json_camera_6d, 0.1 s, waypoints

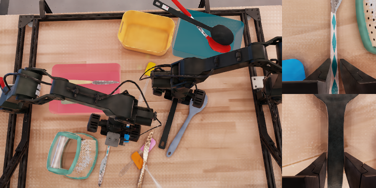R 129 24 949, -3 39 92, 95 29 -9, 18. L -107 153 916, -24 58 78, -96 -24 -12, 10. Camera 936, 0 -28 -96
{"right": {"position": [0.129, 0.024, 0.949], "rotation": [0.298, -0.877, 0.377, 0.954, 0.287, -0.089], "gripper": 0.018}, "left": {"position": [-0.107, 0.153, 0.916], "rotation": [-0.115, 0.783, -0.611, -0.964, -0.237, -0.122], "gripper": 0.010}}

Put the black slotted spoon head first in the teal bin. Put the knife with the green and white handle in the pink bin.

{"right": {"position": [0.119, 0.008, 0.892], "rotation": [0.297, -0.878, 0.376, 0.955, 0.284, -0.090], "gripper": 0.000}, "left": {"position": [-0.107, 0.136, 0.858], "rotation": [-0.114, 0.784, -0.611, -0.963, -0.237, -0.125], "gripper": 0.000}}
